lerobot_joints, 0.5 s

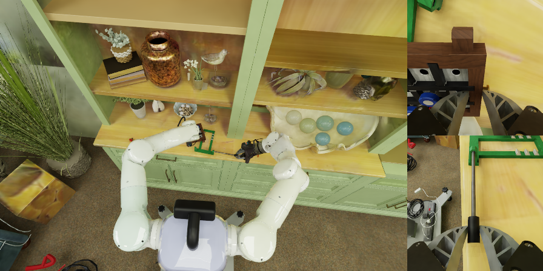R joints 3 -55 -60 -49 83 -19 59, 528 -205 36, 8 64 -76, 99 -13 -1, 13. L joints -4 -76 33 -64 18 -8 -55, 632 124 66, 46 16 -87, -33 94 0, 15. Camera -100 -33 1222, 54 3 -84, 7 -100 1
{"right_j1.pos": 3.4, "right_j2.pos": -55.0, "right_j3.pos": -60.0, "right_j4.pos": -48.7, "right_j5.pos": 82.6, "right_j6.pos": -19.3, "right_j7.pos": 59.0, "right_grip.pos": 17, "left_j1.pos": -4.0, "left_j2.pos": -76.1, "left_j3.pos": 32.8, "left_j4.pos": -64.1, "left_j5.pos": 18.1, "left_j6.pos": -8.2, "left_j7.pos": -55.3, "left_grip.pos": 20}

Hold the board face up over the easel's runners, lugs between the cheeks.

{"right_j1.pos": 3.4, "right_j2.pos": -55.0, "right_j3.pos": -60.0, "right_j4.pos": -48.7, "right_j5.pos": 82.6, "right_j6.pos": -19.3, "right_j7.pos": 59.0, "right_grip.pos": 0, "left_j1.pos": -5.1, "left_j2.pos": -77.7, "left_j3.pos": 33.8, "left_j4.pos": -63.1, "left_j5.pos": 23.6, "left_j6.pos": -16.2, "left_j7.pos": -47.9, "left_grip.pos": 0}
